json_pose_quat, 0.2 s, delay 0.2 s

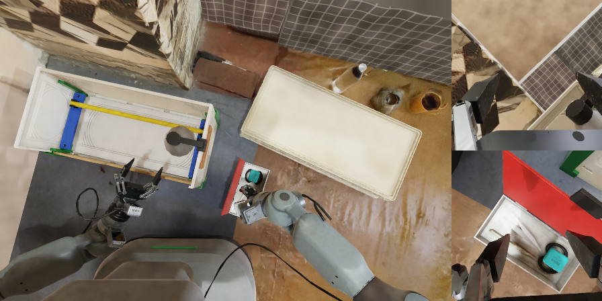R 202 -250 155, -1 31 -95, 94 33 10, 67. L 327 37 415, 79 -55 27, -26 -70 -67, 89. Camera 303 -199 1137, 9 2 -100, 0 -100 -2
{"right": {"position": [0.202, -0.250, 0.155], "rotation": [0.092, -0.563, -0.811, -0.127], "gripper": 0.067}, "left": {"position": [0.327, 0.037, 0.415], "rotation": [0.065, -0.468, 0.385, -0.793], "gripper": 0.089}}

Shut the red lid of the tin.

{"right": {"position": [0.218, -0.237, 0.180], "rotation": [0.116, -0.665, -0.719, -0.166], "gripper": 0.068}, "left": {"rotation": [0.064, -0.468, 0.385, -0.793], "gripper": 0.088}}
